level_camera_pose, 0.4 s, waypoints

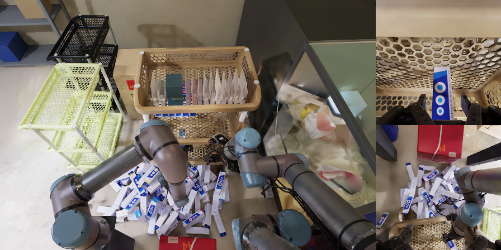R 128 910 399, -25 96 12, -97 -25 -1, 88. L -43 1223 679, -1 59 81, -100 2 -3, 64. Camera 1028, 0 83 56, 100 1 0
R532727350475596512403475499088 L489806420499559581400502497064

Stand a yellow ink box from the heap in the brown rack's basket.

L491796398499559580400502497064
